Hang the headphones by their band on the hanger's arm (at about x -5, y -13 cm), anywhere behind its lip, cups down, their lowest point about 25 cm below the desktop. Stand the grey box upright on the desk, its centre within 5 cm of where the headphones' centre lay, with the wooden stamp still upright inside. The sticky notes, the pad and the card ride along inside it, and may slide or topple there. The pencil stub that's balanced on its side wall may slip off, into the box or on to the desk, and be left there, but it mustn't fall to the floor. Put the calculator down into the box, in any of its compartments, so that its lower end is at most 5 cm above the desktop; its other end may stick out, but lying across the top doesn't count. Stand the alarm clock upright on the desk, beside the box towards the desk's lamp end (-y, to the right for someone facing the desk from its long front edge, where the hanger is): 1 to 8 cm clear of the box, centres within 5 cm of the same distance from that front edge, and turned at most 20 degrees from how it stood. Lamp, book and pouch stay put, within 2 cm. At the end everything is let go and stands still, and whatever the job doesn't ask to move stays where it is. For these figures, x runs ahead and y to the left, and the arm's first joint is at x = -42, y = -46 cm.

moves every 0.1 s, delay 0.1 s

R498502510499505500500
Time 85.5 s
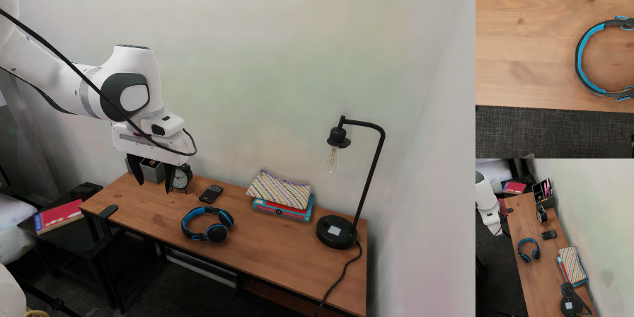C531 R444603388496600499593503463080e409484290

R495503521499511499500
R492506535498517499500
R491507546498522498500
R494507541498518498500
R496509544497519498495
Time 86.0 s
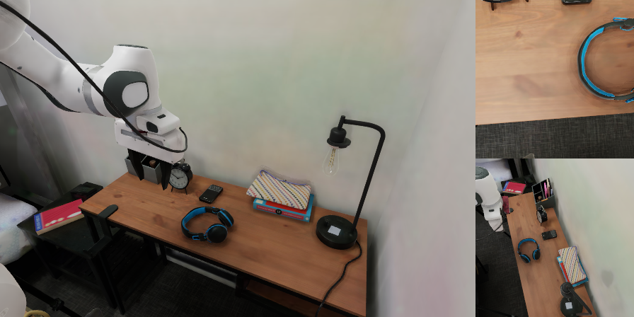C531 R440604395497600498586502450080e411484296

R498510546497521498495
R500507539498518498500
R499508542497519498500
R498508544497521497500
R498506537497518497500
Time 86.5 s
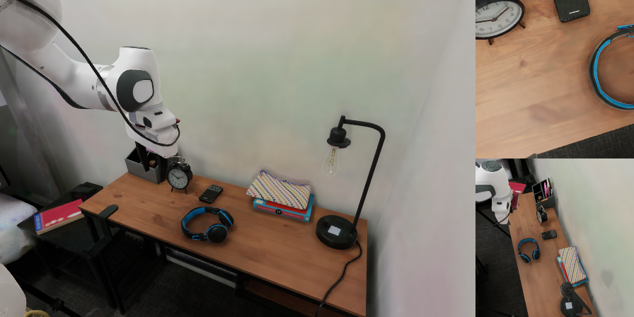C531 R438607408497600497573500431075e415486308

R496507540496519498500
R495507542495521498500
R496505535495518498500
R494506539495519498500
R493507542495521498500
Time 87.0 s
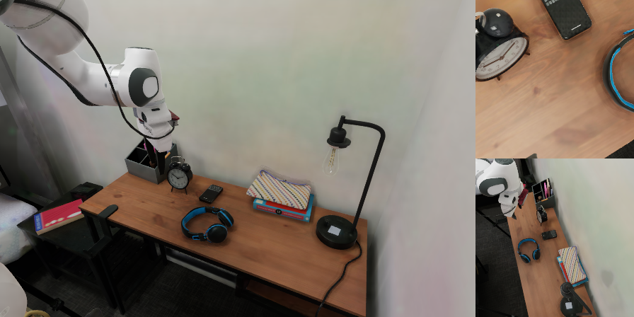C531 R435609421498600496555498416075e420490320

R495506535496517498500
R494507539496519498500
R494507542495521498500
R496505535495518498500
R496506539495519497500
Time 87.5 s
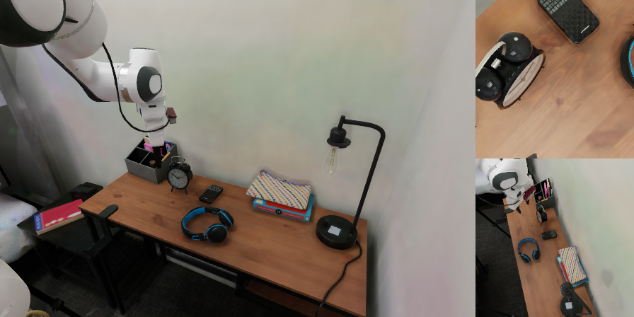C531 R431612436497600494531495405075e423496332

R496508542495521497500
R498507535495517497500
R496508539495519497500
R496508541495520497500
R498506536496518497500
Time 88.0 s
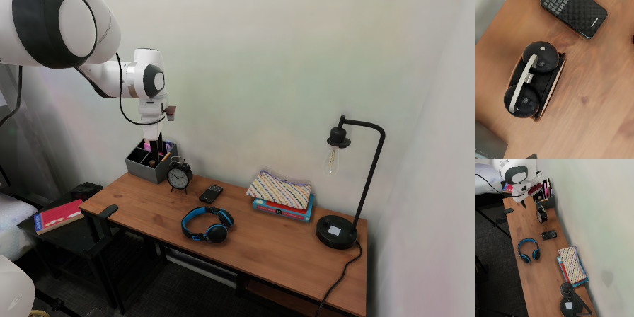C531 R428614448496599491509491401075e424504343

R498506535496517497500
R499506531496516497500
R499505529496514497500
R499505526496513497500
R499504521496510497500
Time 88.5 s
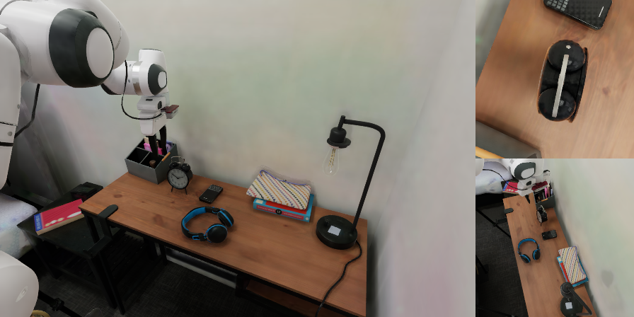C531 R427616459495599489491489401075e424512352

R500504517497509498500
R500505514497509498500
R501505511497509498500
R500505510497508498500
R499505510497508498500
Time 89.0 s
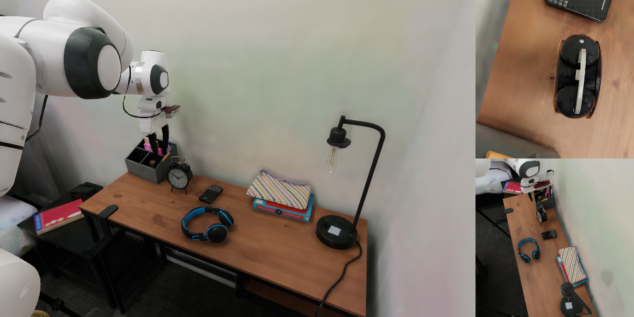C531 R426618463495599488483488402075e424517356

R499504509497507498500
R500503506498506499500
R500501504498504499500
R501500502498503499500
R500499501498502499500
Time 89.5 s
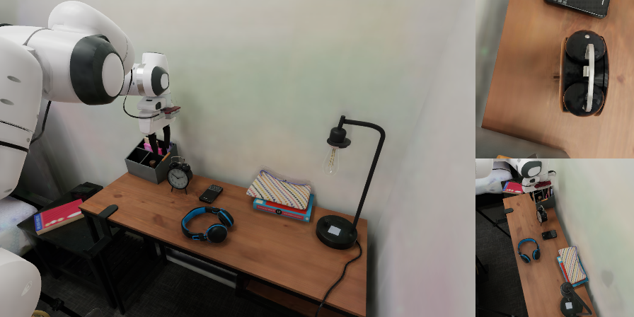C531 R426619466496599488478487403075e423520359

R500499500498502499500
hold
hold
hold
hold
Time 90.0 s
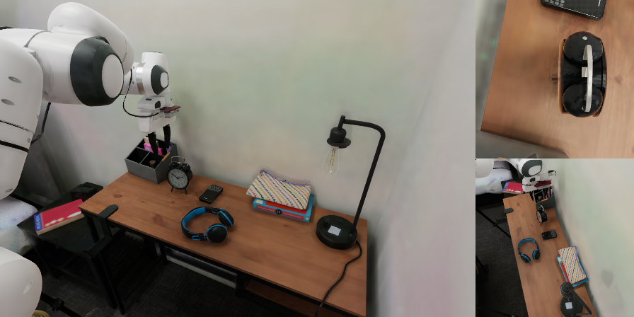C531 R426619466497599486476486404075e423521359

hold
hold
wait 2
R513504495
R526509491
R526509491
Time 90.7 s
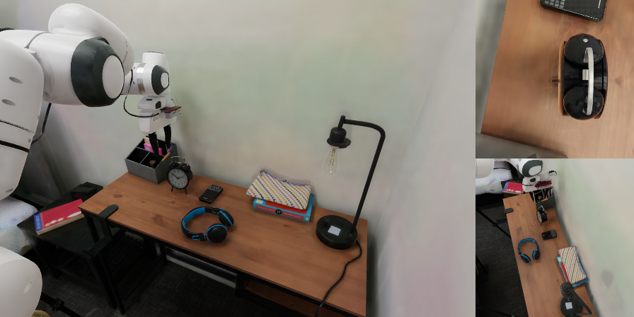C531 R427619466497599486475486404075e423522359

R531516488
R533520487
R534523487502498502500
R525533489502498502500
R515541491503498502500
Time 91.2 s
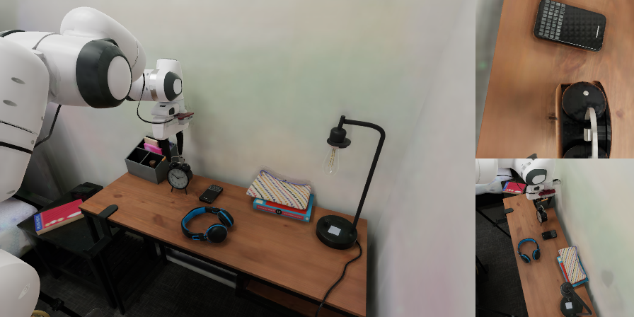C531 R440625461497599484473484405075e426523359

R504545493503498502500
R499544494503497501500
R498534496503497501500
R499520498503497501500
R501508500503497501500
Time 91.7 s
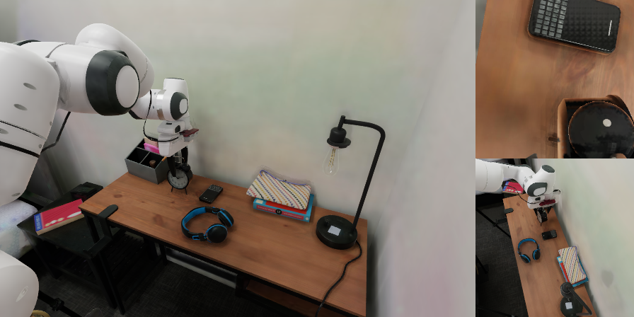C531 R442640459496599484472483405075e428526361

R501501500503497501500
R501499501503497500500
R501499501503497500460
R501499501503497500460
R501499499503498501460
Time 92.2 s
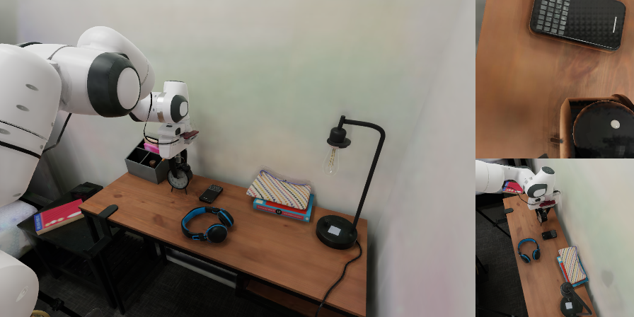C531 R442641459496599485473484405054e428527361

R501499497502498501460
R501499497501499500460
R501500497500500500460
R500491497
R500482498
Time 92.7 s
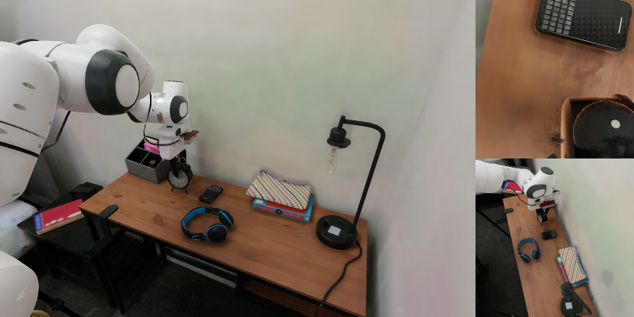C531 R442641459496599486475486404048e428525360

R500474499
R499466499
R498471498
R497479496
R497487495
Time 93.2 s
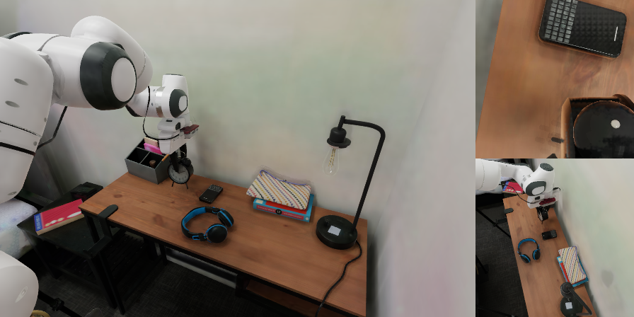C531 R443634460497599489475488404048e428523359

R497492495
R497494495
R497494497
R498494500
R498495502
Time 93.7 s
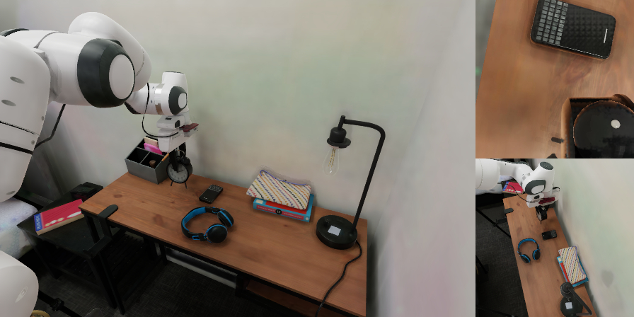C531 R442633458496599486474485404048e428521358

R499497503
R499499503
R500501503
R500502502
R500502502
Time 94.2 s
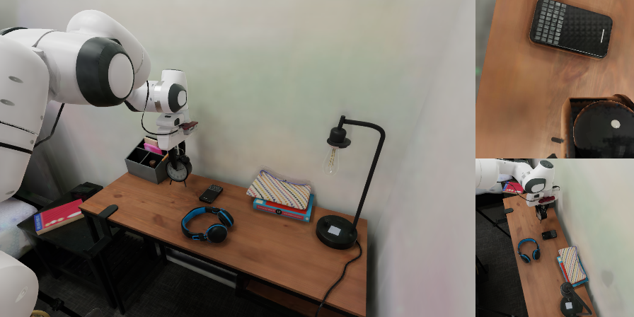C531 R442631458496599486475485404048e428521358

R500503502
R500503502
R500503502
R500502502
R500502502
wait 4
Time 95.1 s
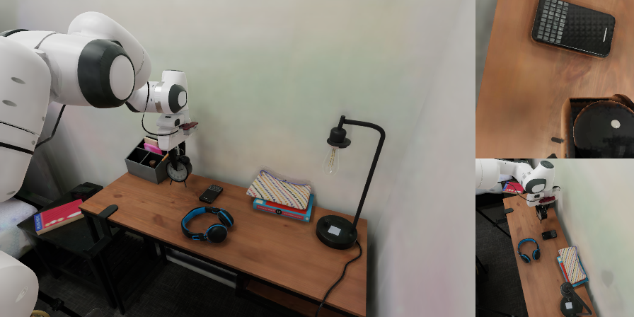C531 R442632459496599486475485404048e428521358

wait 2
R509490490
R518480481
R531467467
R542456454
R544459447
R540467445
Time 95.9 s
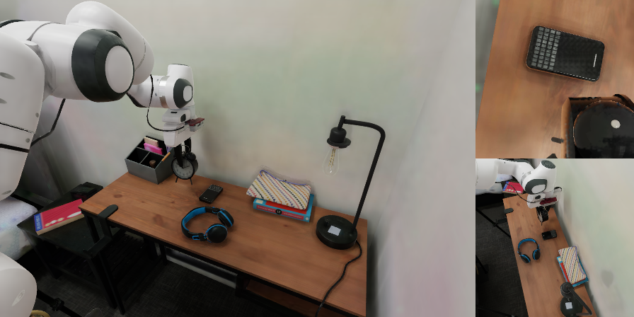C531 R450625454497599486474486405048e430517354

R533476446
R521486457
R520491459
R523494460
R528494458
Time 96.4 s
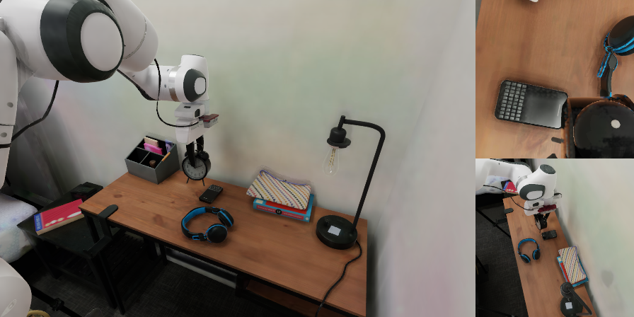C531 R463618440496599484473484405048e432508345

R524495465503498501490
R526495464504499500490
R527496464504499500490
R530497460504499500490
R524497466504499500490
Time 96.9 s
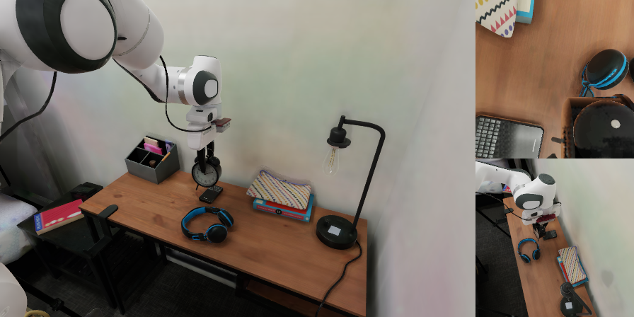C531 R474617429495598483474483405048e434504339

R525498466504499500490
R526499465504498499490
R529500462503498499490
R523500467503499499490
R525501467503499499490
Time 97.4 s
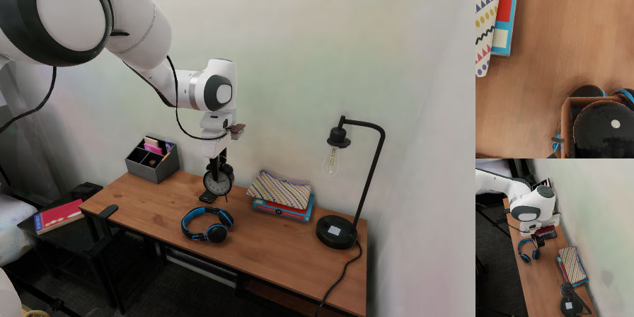C531 R486617416495598483474482405048e436501334

R526503466504498499490
R529504463504498499490
R524503468504499499490
R524506467503499499490
R524509467503499499490
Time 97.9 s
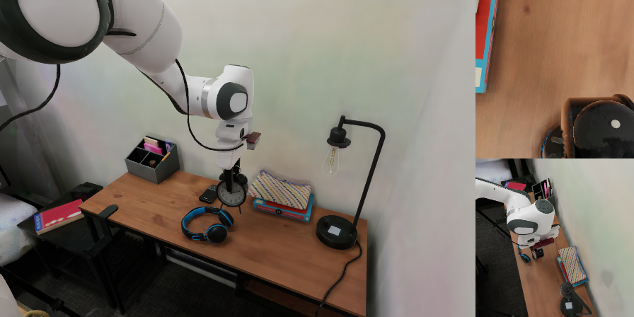C531 R495619407494598483474483405048e438499331

R527512465503498499490
R522511471504498498490
R522516472504498498490
R521522473503498498490
R522526472503499499490
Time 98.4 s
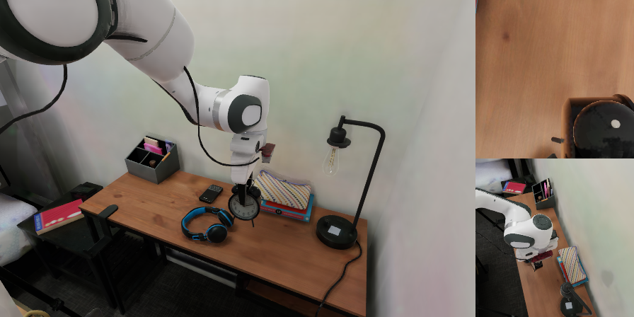C531 R504623397495599484474483405048e441499329

R520524477503499499490
R516525482503499499490
R512524487503498499490
R509523491503498499490
R507521492503498499490
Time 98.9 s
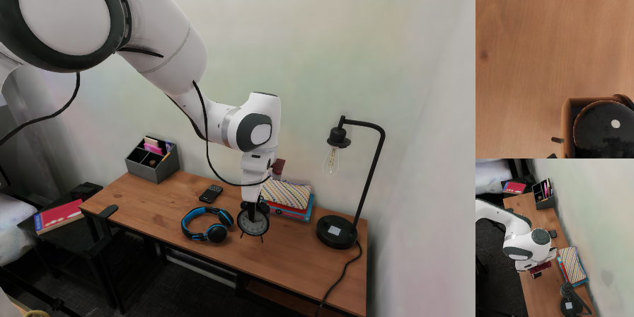C531 R510632390494599484474483405048e444502330

R506518493503499498490
R506514493503499498490
R504512495503499498490
R503511495503499499490
R502511496503499499490
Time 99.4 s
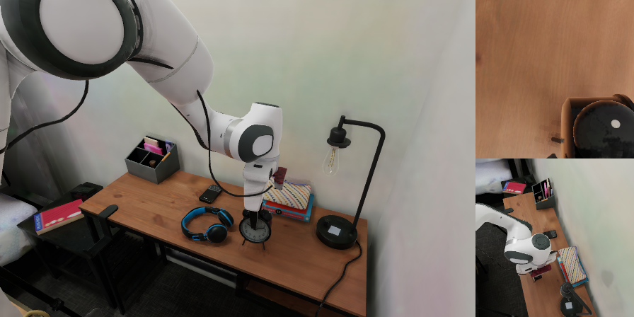C531 R511637388495599484474483405048e446504331

R502511496502499499490
R503510496502498499490
R503508497503498498490
R503505497503499498490
R503503497503499498490
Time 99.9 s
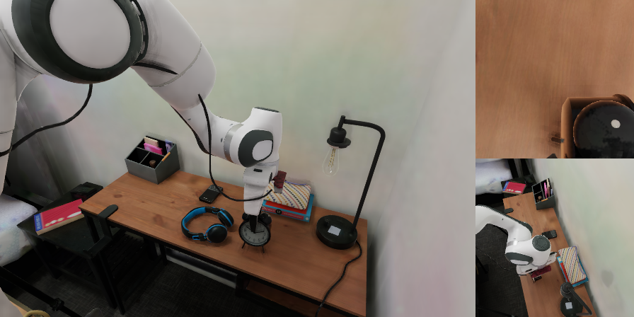C531 R511640388494599484474483405048e447505332

R503502497503499499490
R503502497503499499490
R503502497502499499490
R501502496
R500501497
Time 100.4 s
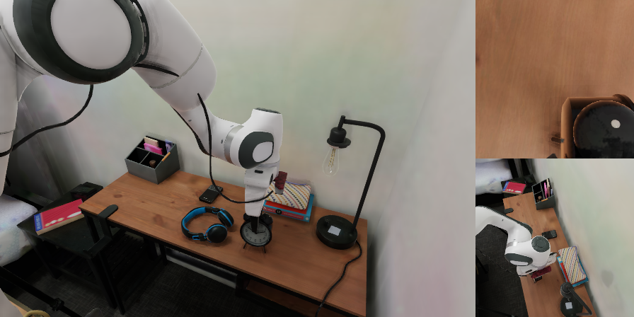C531 R512641388495599485475485405048e448505332

R498500498
R498500498
R498500498
R498500498
R498500498
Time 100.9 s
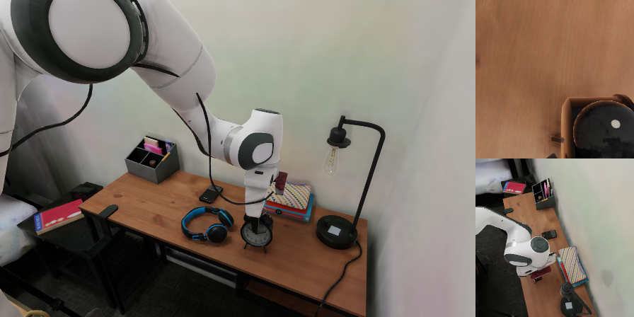C531 R512641388496599486475486404048e448505332

R498500498
R498500498
R499500499
R499500499
hold
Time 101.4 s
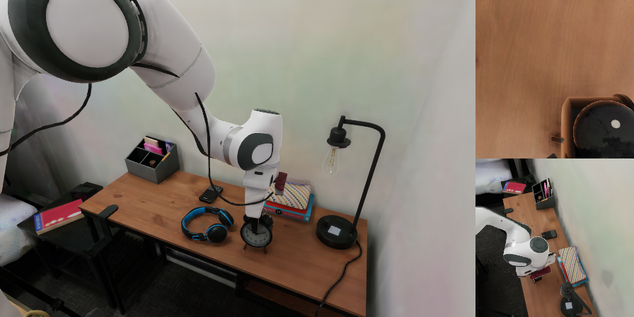C531 R512641388496599486475486404048e447505332

hold
R499500500500500500526
R499500500500500500526
R499500500500500500521
hold
R502498502
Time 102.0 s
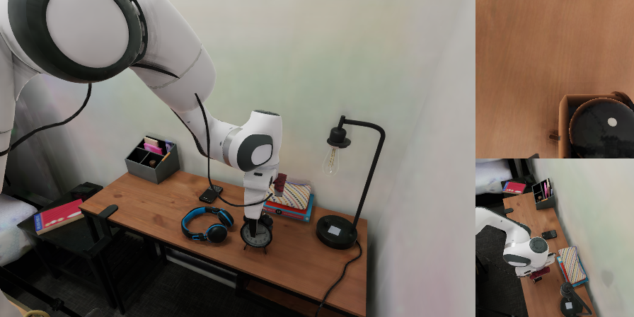C531 R512641387495599486475485404073e447505332

R502498502
R502499502
R502484504
R502468506
R503446508
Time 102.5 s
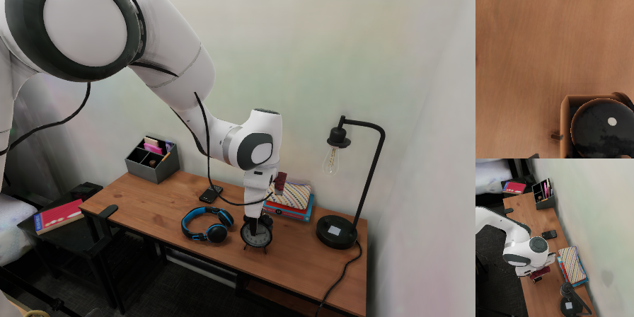C531 R512639388496599487475486404073e447504331

R502429508
R495435507495493502496
R489448506492487504500
R484473504488481505492
R482493503486478505494
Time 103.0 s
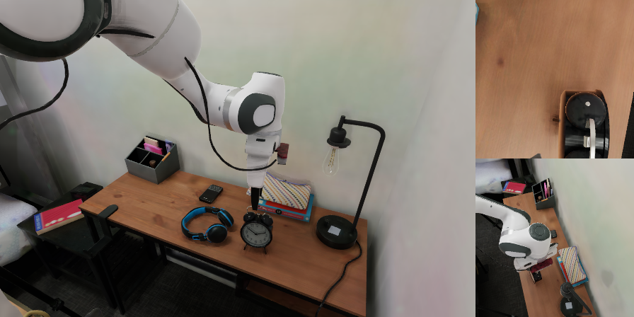C531 R510616391495599485484484403067e441498326

R483505502485476505492
R485510502484476505494
R487511503484475505492
R489510503484475505495
R490509504484475505494
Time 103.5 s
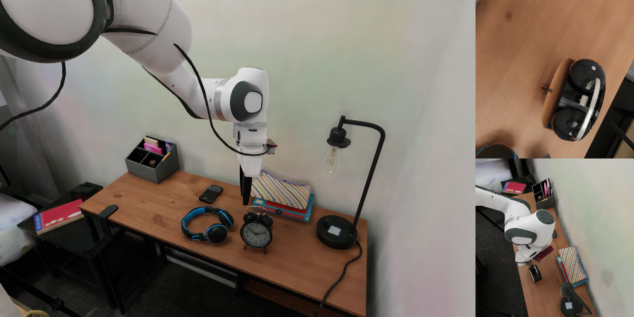C531 R502617391495595470513471405056e440499328

R490508504484476505500
R490508504484476505495
R490508505484475505500
R489507505484475504500
R489507505485475504500
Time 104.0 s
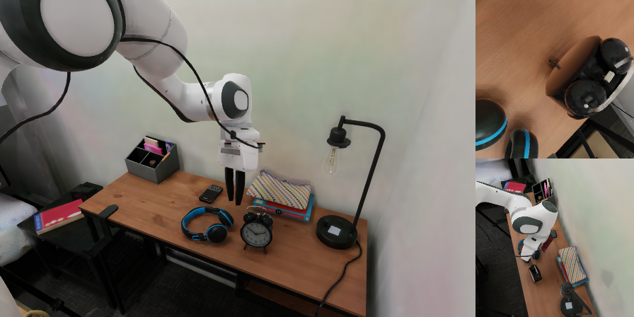C531 R496620392500589455543459420048e440502334

R489507505485475504500
R489506504485475504500
R490506504484476504500
R490505505484476504500
R490506505484475504500
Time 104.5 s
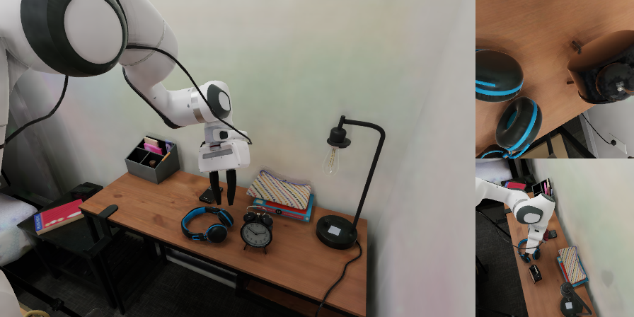C531 R489622392510582443568453444048e438505339

R490506506485475504500
R489506506485475503500
R489505505485475503500
R489505504485475503500
R488505503485475503500
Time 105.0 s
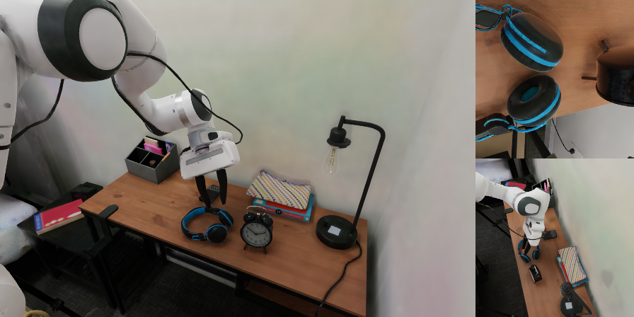C531 R483624394523574437585453476048e435507343

R488505503485475503500
R487505502485475503500
R487505502485475503500
R487505502485475503500
R487504503485475502500
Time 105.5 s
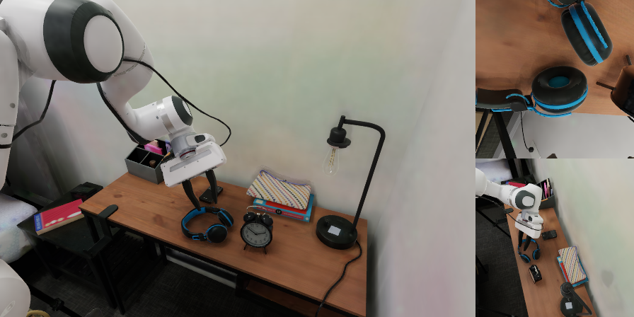C531 R476626395538567436590458510048e431508346

R487504503485475502500
R487504503485475502500
R487504503486475502500
R487504503486475503500
R487504504486475503500
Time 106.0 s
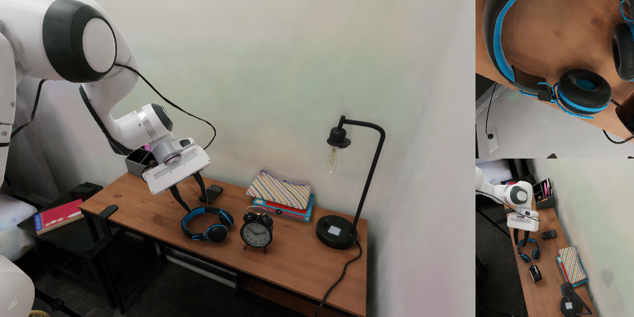C531 R469629396555559441583470547048e427508347

R488504505487475503500
R488505506487474503500
R490507506488474503500
R491509506488474504500
R495507505492481503500
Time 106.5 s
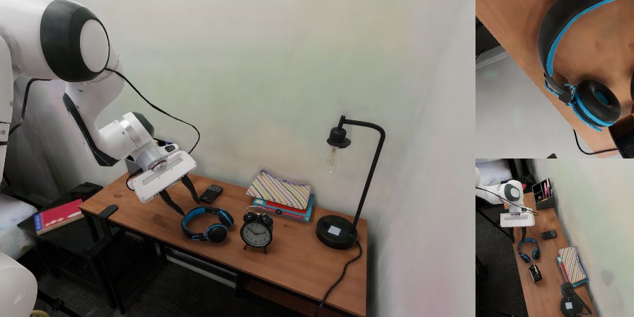C531 R463631397568554450566486574048e424508348

R499507504494483502500
R502507505495484502500
R502508505495484502500
R501506504496487502500
R501506505496487502500
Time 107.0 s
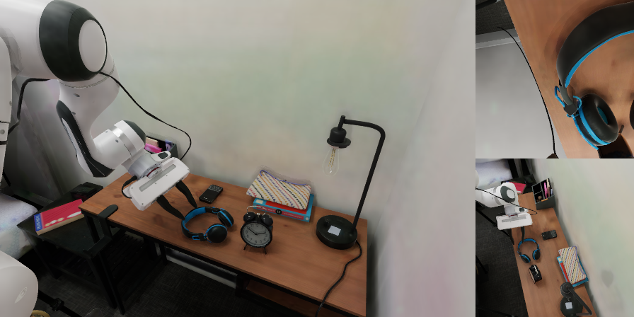C531 R462635397573553457553496585048e423508348

R501506505496487502500
R502505506496487501500
R501503505498490501500
R501501505499493500500
R501499505500495500500
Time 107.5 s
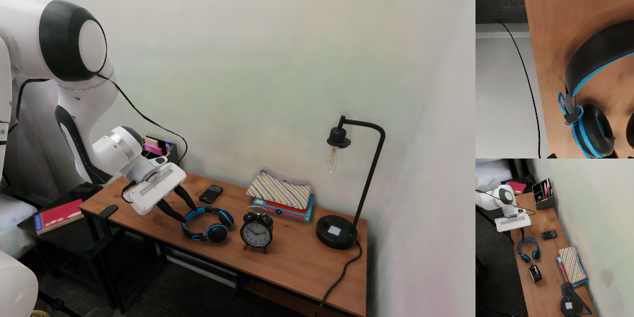C531 R462637396576553462543502590048e423508348

R501498506501496499500
R501498506501497499500
R501498506502497499500
R501499505501497499500
R501499503
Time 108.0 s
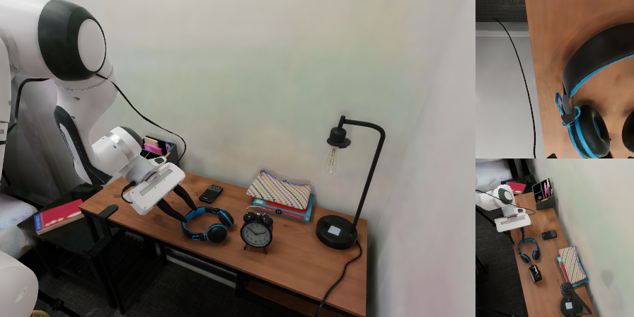C531 R462637397577553464541502591048e423508348

hold
hold
hold
hold
hold
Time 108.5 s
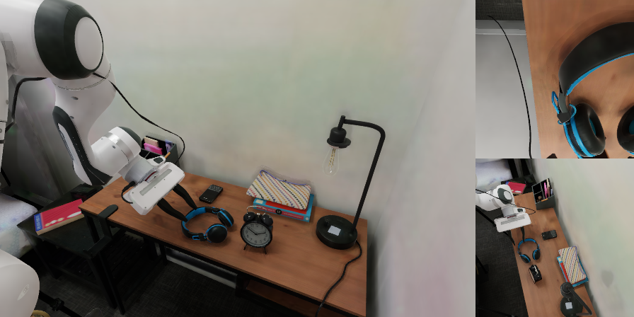C531 R463636398578553466540501592048e422508348

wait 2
R501512492
R503524485501501500500
R505537480
R506546478501503499500
R504541483
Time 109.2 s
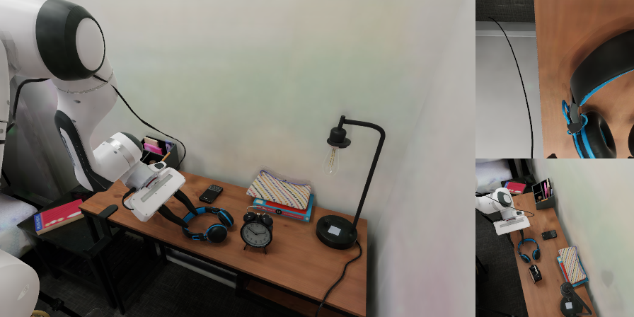C531 R464641394578553466539501592048e423509349

R503540490
R502537497
R502527502
R501519505
R501512506501501499460
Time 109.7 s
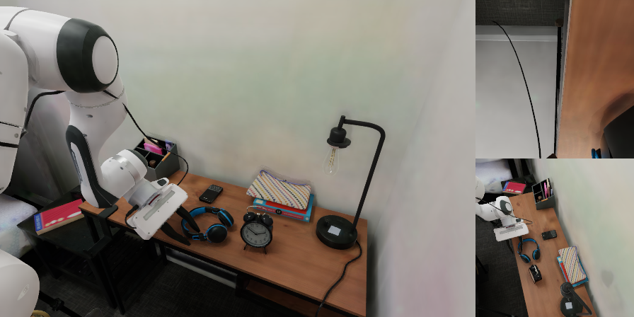C531 R465653389577553465540502591048e424514354

R500509506501501499460
R500507505501501499467
R500507504501502499487
R500507503501502499491
R500507502500501500492
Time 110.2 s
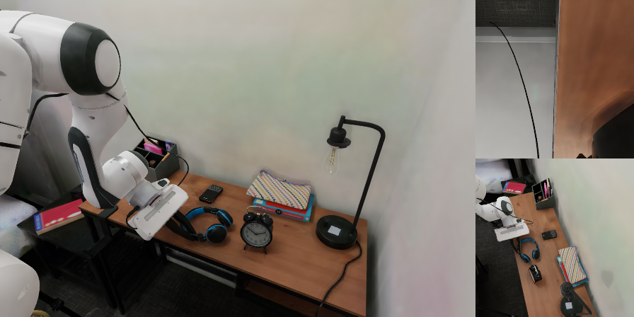C531 R465654390577553465541501591009e424515354

R500506501499501500493
R500505500499501500493
R500491499
R500477499
R500463498
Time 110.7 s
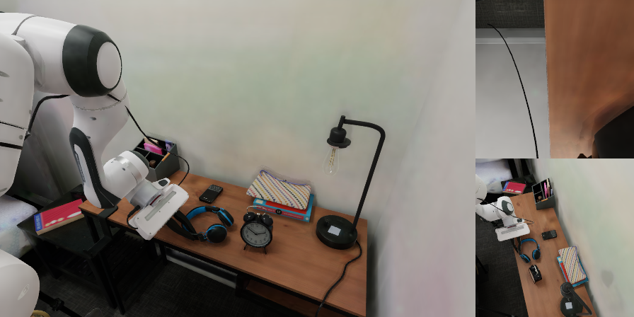C531 R465654391577553465541499591008e424515355

R500450497
R499453495
R498461490
R497472487497501500493
R497481485496501500493
